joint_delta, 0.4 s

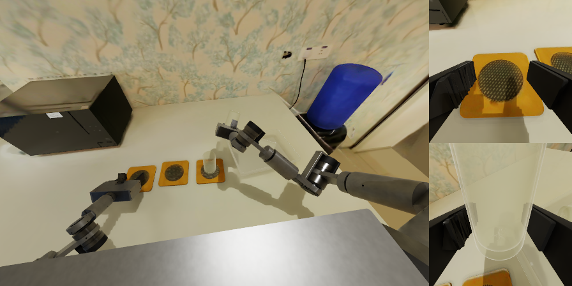R joints 137 -96 -110 -87 -21 85 70, 620 -152 168, 84 -10 -53, -29 -92 -27, 62. L joints 101 92 -58 -108 43 53 -62, 467 333 65, 80 -6 -60, -8 -100 -1, 72. Base. Head -8 49. Camera 85 -9 683, 65 -8 -75, -13 -99 -1

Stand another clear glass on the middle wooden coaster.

R505499306463411338346487 B500500500 E500500
